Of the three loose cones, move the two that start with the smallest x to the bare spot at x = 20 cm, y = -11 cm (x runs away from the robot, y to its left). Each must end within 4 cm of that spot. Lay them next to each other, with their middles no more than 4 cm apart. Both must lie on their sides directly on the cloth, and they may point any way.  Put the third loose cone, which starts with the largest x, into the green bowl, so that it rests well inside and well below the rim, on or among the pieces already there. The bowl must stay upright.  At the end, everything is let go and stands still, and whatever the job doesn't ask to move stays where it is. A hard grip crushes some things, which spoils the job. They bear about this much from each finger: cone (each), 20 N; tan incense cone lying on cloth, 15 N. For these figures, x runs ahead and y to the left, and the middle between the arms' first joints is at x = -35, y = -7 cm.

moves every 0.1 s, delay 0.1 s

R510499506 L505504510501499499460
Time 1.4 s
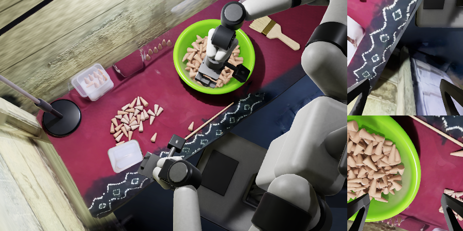C575 R532749352502600501456502410089e609669381 L495750269501600499590499457090e515663199

R519499511 L510508520503498499460
R529499517 L515513529505497498460
R531498520 L516514531505496498473
R530498520 L516513532505497498490e486521520
R530498519 L517513532506497498500e488521520
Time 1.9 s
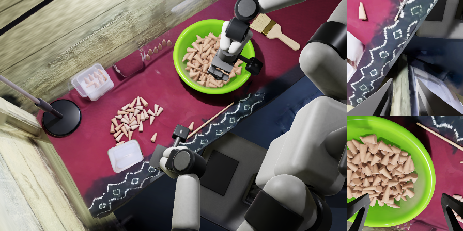C575 R545748360502600501456502410089e616657378 L501756281504600505593499463027e511673204

R531499518 L514512530505496499500
R533499518 L516513533505496498500
R522499511 L512510522504498498500
R521498511 L512510522504498498500
R526498514 L512511526505496499500e497524518
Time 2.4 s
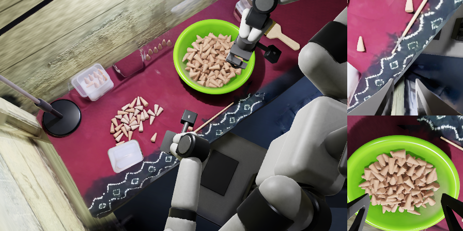C575 R557748367501600501456501410089e621644372 L507761293504599512595500468027e507686213

R533498519e515484483 L519514533506496498500e498530523
R519497514e513495489 L511508522504497499500
R511494516 L510510521504497499500
R513494515500499504500 L510514526504496500500
R527498517 L516517529505496498500
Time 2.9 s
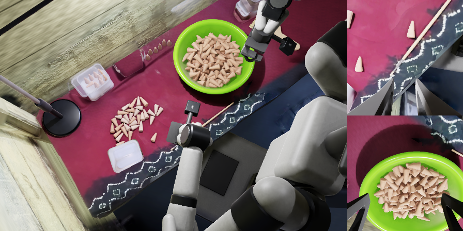C575 R571747375502600500457501410089e626638366 L513768305505598519597500475027e507697220

R520499515 L513511522504497498500e503517514
R514499512 L503511513502498500500e501506510
R514499510 L500513511502499501500
R516499511 L502512511
R511499509e507501495 L505512508
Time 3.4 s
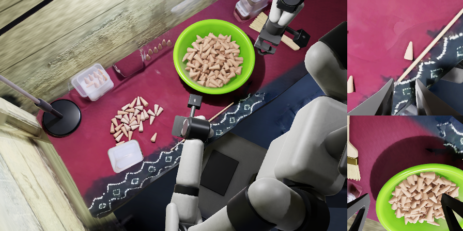C575 R581746381502600501456502410089e629634362 L516775312505597522598500479027e509706225

R508500506e507503497 L503510507502500500500
R502497507 L502507507
R498498504 L502505506e498498504
R501500504 L502505506e497497504
R503500504 L500503505502500500500
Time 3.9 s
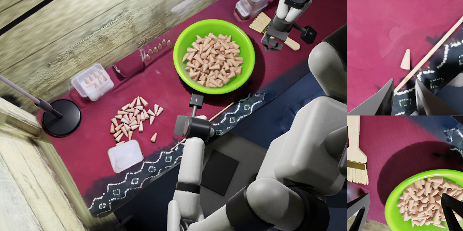C575 R585746383503600501455502411089e630633360 L518779313507597522598498479027e510708227

R503500503 L497501506
R502500503 L498502505
R503500504 L498503504
R501500502 L498501505
L499500504
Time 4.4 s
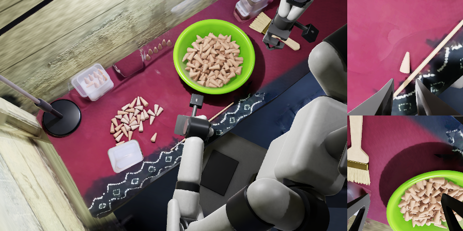C575 R586746384503600501456502410089e631633360 L517780314506597524598499479027e510708228

L499499503
L499499503
L499499503
L499499503
L499500502
hold
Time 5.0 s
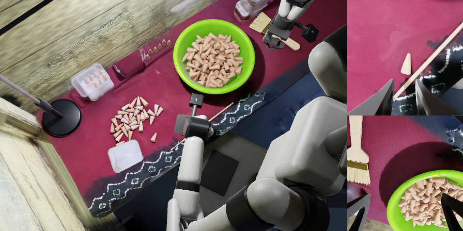C575 R586746384502600501456502410089e631633360 L517780315505597525598500479027e510708228

hold
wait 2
L500508502
L501515503500499500500
L502513501
L504510501
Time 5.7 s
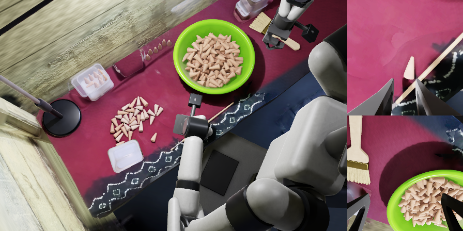C575 R586746384502600501456502410089e631633360 L517784316505597525598500480027e511710229

L501510502
L502511501
L503510501
L503507501
L503506501
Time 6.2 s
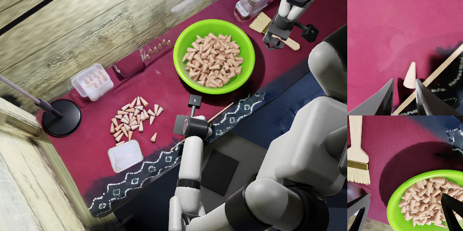C575 R586746384502600501456502410089e631633360 L516788317504597525598501481027e512711230

L504506500
L504506500
L504507500
L504505500
L504503500
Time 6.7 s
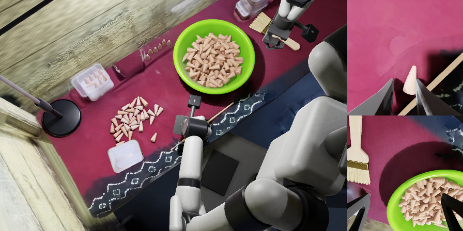C575 R586746384502600501456502410089e631633360 L516791317504597525598501481027e512712231

L504501500
L503501499
L504501499
L504501499
L502501499
hold
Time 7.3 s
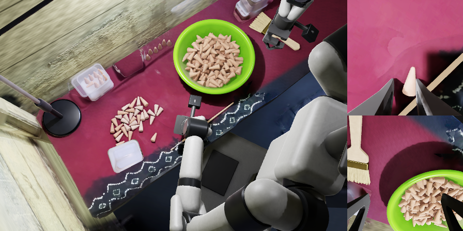C575 R586746384502600501456502410089e631633360 L517791317504597525598501481027e512712231

hold
L501500499500500500485
L501500499500500500485
L501501499500500500493
L500500500
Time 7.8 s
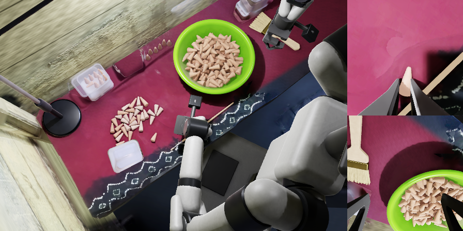C575 R586746384502600501456502410089e631633360 L517791317504597525598501480014e512712231

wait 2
L500493500
L500485500
L498473500
L496466498
L492475500
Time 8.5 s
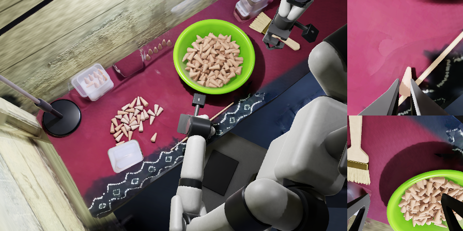C575 R586746384502600501456502410089e631633360 L521783317508597525598498479014e512711230

L491490501
L493499498
L494500498
L494500498
L494500498
L495499499
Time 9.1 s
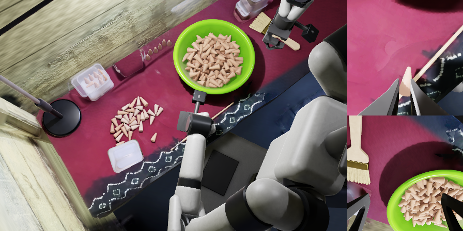C575 R586746384502600501456502410089e631633360 L520780318507596526598499479014e511710230

L496499500
L497499501
L498499500
hold
hold
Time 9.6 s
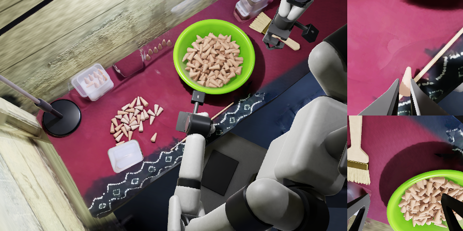C575 R586746384502600501456502410089e631633360 L519780317505596526598500480014e510709231

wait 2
L492500506
L483500512500499501500
L475499519500498501500
L477498525
L482498521501500499500
L481497520501499500500
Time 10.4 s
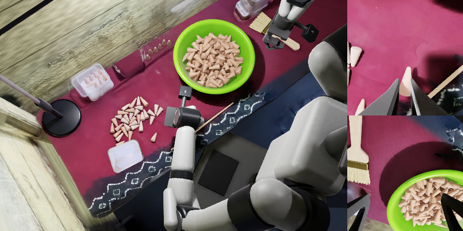C575 R586746384502600501456502410089e631633360 L505781323501597524599503484014e508707237

L479500522
L476499523502500500500
L476497524502499500500
L478498524
L478499523501500499500
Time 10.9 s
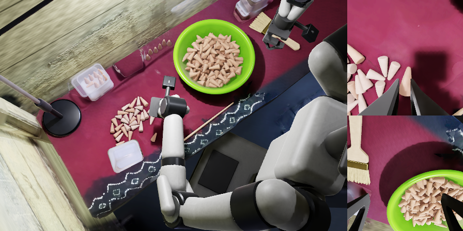C575 R586746384502600501456502410089e631633360 L492782332499597524599504487014e506704247

L477497524501500500500
L478498526501500500500
L479498525
L479498525501500499500
L478498525501499499500
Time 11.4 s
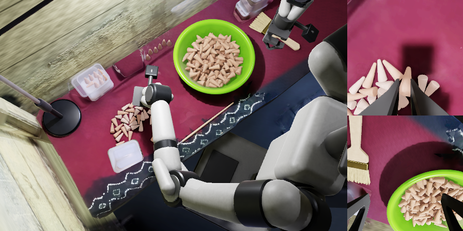C575 R586746384502600501456502410089e631633360 L476782342496597524599507491014e506700260

L480498525
L486504523501501499500
L490508520
L495510517
L498508515
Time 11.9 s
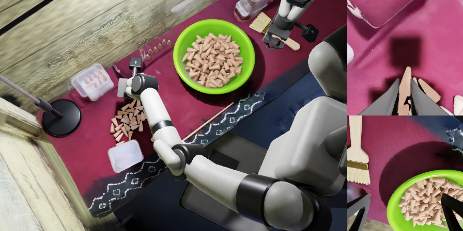C575 R586746384502600501456502410089e631633360 L464784349493597525599509494014e510696274

L503505512
L509507509
L509509506
L511512503
L511512501
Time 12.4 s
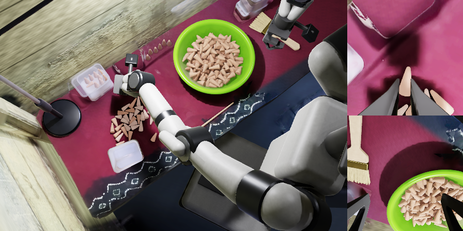C575 R586746384502600501456502410089e631633360 L461786352492596525599510493014e513694282

L510510503
L509508504
L511509503
L510509502
L509507503
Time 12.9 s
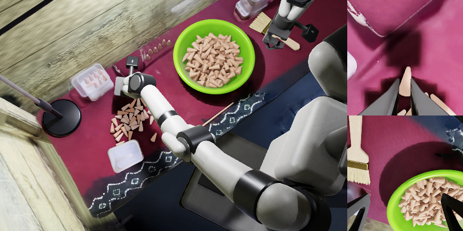C575 R586746384502600501456502410089e631633360 L461789351492597525599510493014e514696283

L509505504
L510503504
L509502504
L506501503
L505502502
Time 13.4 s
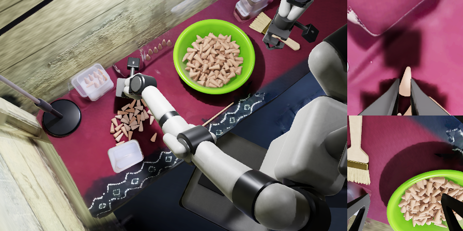C575 R586746384502600501456502410089e631633360 L463791351494597525599508493014e514697283

L505501502
L504501502
L503501502
L503501501
hold
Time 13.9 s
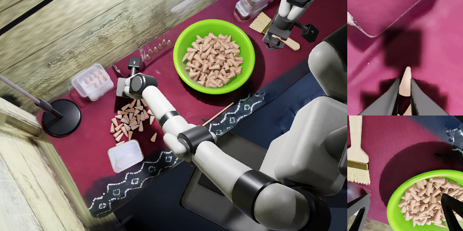C575 R586746384502600501456502410089e631633360 L464791352496597525599507492014e514698283

hold
L498499499
L498500499
hold
L499500500500499501516
L499499501500499501516
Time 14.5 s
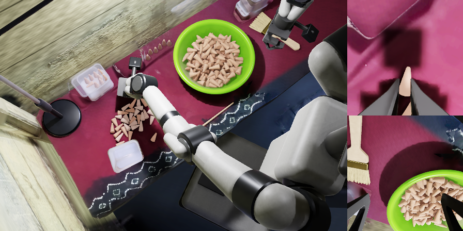C575 R586746384502600501456502410089e631633360 L465791352496597525599506492020e515698283

L499499500500499501510
hold
hold
L498499500
hold
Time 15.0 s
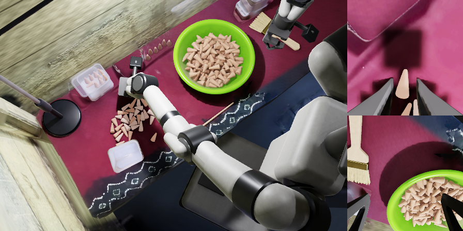C575 R586746384502600501456502410089e631633360 L465791353496597526599506492029e514697283

L499490500
L499480499
L496470495499501501500
L494468488498502501500
L500477476496506501500
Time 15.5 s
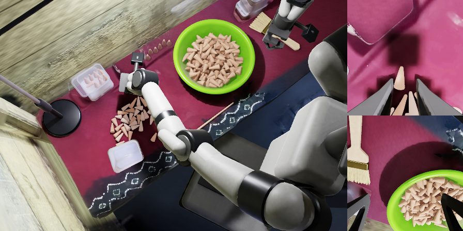C575 R586746384502600501456502410089e631633360 L467781353497597526599506489029e511692277

L505487465494510501500
L506495464494509500500
L508499463493509499500
L512498463493511499500
L515498464494511499500
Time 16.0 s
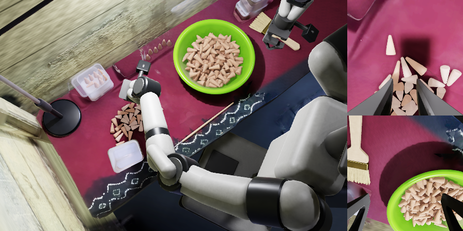C575 R586746384502600501456502410089e631633360 L472776338498598517595507469029e503686261

L514498463494510499500
L514498462493511499500
L515498464493511499500
L515498465493511500500
L515499465494511500500
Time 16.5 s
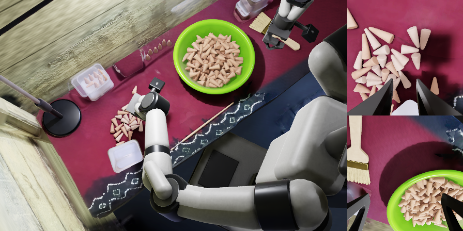C575 R586746384502600501456502410089e631633360 L479775321499600507587505451029e500679250

L513500467494510500500
L507500476495506500500
L505504483497504499500
L505509486498503499500
L505512484498502499500
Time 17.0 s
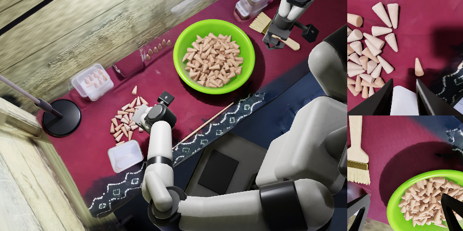C575 R586746384502600501456502410089e631633360 L482776311497600502581503442029e500675243

L504511487
L505509490499502499500
L505509491
L505508494
L504507494
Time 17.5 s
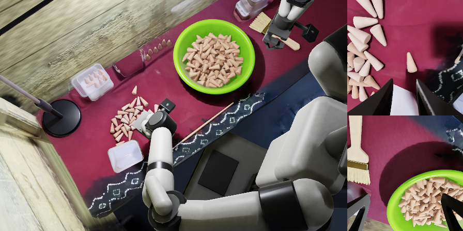C575 R586746384502600501456502410089e631633360 L482779307497600501580503440029e500675242

L505507493499501499500
L504507493
L504507494
L503506495
L503505496
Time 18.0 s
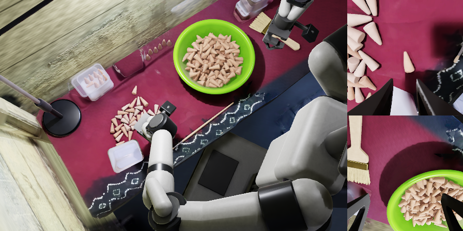C575 R586746384502600501456502410089e631633360 L483780305498600500580502440029e500676241

L503504498
L502503498
L503503498
L502503498
L501502498
hold
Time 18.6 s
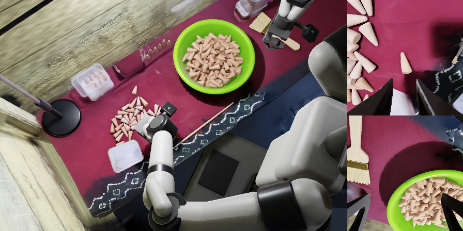C575 R586746384502600501456502410089e631633360 L484781305498600500579501439029e500677241

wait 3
L500508499500501500500
L499515499
L501513499
L503510501499501499500
L501509504
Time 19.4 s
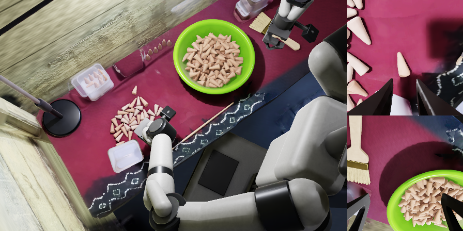C575 R586746384502600501455502410089e631633360 L483786304498600499579501439029e501679241

L502510502
L503509501
L502506502
L501505503
L500505503
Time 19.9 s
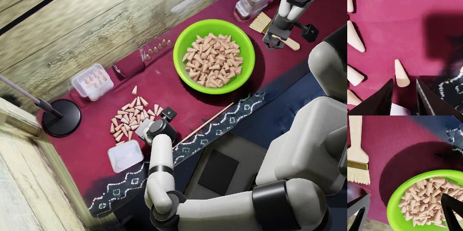C575 R586746384502600501455502410089e631633360 L484790303499600499579500438029e501682242

L501505503
L501504504
L501502504
L500500504
L500499504
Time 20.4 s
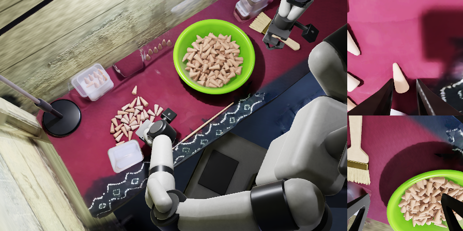C575 R586746384502600501455502410089e631633360 L484792303499600498579500438029e501683242

L500500504
L500499504
L501499503
L501499502
hold
L500500501500501499484
L500500501500501499484
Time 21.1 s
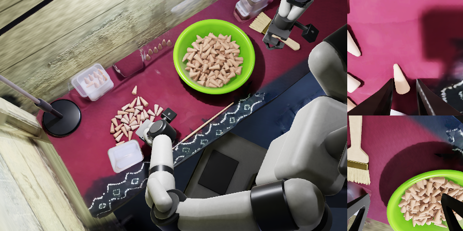C575 R586746384502600501455502410089e631633360 L484792304499600499578500437021e501683243

L500500500500500500492
hold
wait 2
L500492499
L500485499
L499473500
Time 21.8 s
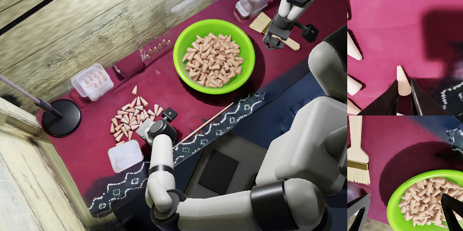C575 R586746384502600501455502410089e631633360 L485790305500600500577501437015e501682242

L496464497
L497476496
L497492496
L501500496
L502501495
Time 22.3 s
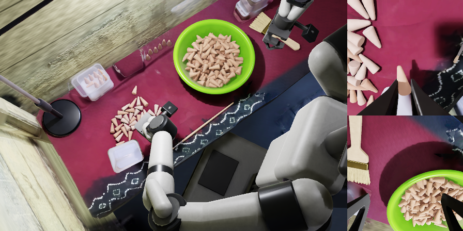C575 R586746384502600501455502410089e631633360 L484780306498600502577503436015e500675240

L502501495
L501501495
L501501497
L501501498
hold
hold
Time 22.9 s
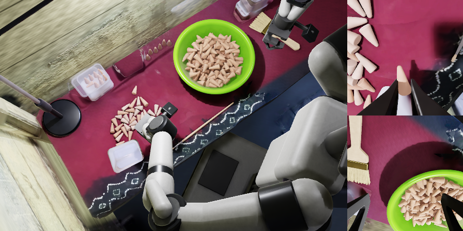C575 R586746384502600501455502410089e631633360 L484780305499600501578501437015e500676241

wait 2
L494500510501500500500
L488500521503500500500
L484500532505501500500
L486498540507502499500
L487499538506502499500
L487500536506501500500
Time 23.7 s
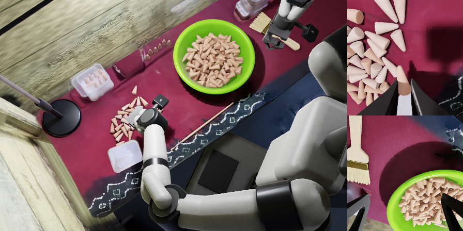C575 R586746384502600501455502410089e631633360 L475781316499600506579504438015e501679247

L487500537506501500500
L487500538506502499500
L492500527504502499500
L493500527504502500500
L488501532505501500500
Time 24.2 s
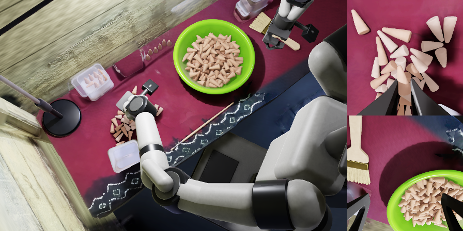C575 R586746384502600501455502410089e631633360 L467781329499599513578509438015e502684257

L486499539506501499500
L495500528504502499500
L498506524503502499500
L495512523503501499500
L496512523503500499500
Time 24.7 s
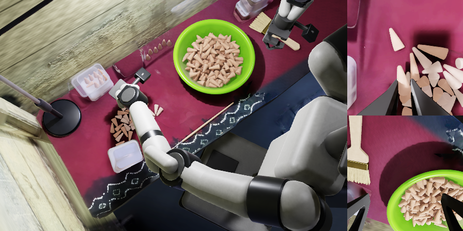C575 R586746384502600501455502410089e631633360 L459783341498598519579513440015e506688269

L502510522503502499500
L505507519503502499500
L507509511
L506512505
L506511503
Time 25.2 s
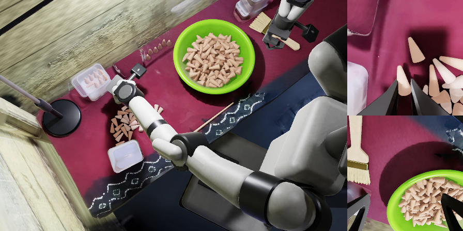C575 R586746384502600501455502410089e631633360 L457787345498598520579514440015e510692278

L506508505
L505504506
L504504505
L503505505
L504505505
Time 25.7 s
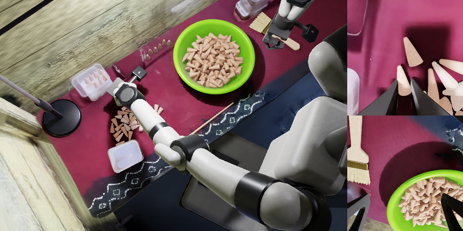C575 R586746384502600501455502410089e631633360 L457790345498598520579514440015e510696277

L505504505
L504501505
L503499505
L503499505
L502498505
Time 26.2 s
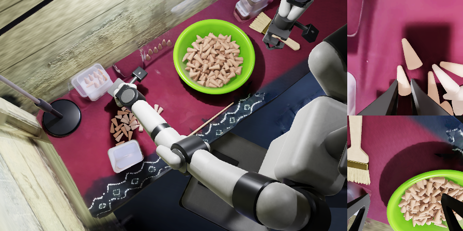C575 R586746384502600501455502410089e631633360 L458792345499598520579513440015e511698277

L502499505
L502499504
L501500501
L500500500
hold
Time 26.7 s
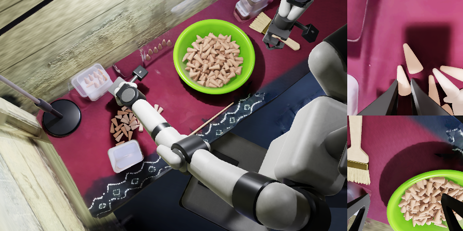C575 R586746384502600501455502410089e631633360 L458791347499598522578514440015e511699277

hold
L500500500500500500509
L500500500500500500509
L500500500500500500506
hold
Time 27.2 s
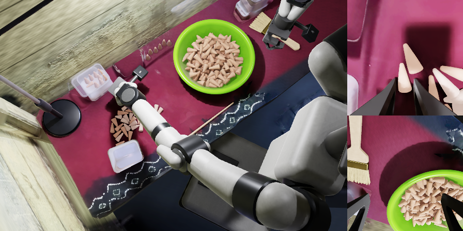C575 R586746384502600501455502410089e631633360 L458791347499598522578514440023e511698277

hold
hold
L500490500
L500480500
L491467499500498503500
